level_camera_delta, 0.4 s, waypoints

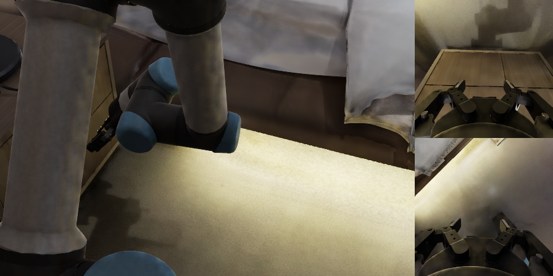R 498 411 415, 0 100 0, 46 0 -89, 85. L -253 766 851, -62 75 22, -33 1 -94, 85. Camera 965, 0 67 74, 100 0 0

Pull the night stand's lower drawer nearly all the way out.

R500500500 L478524508500502502500
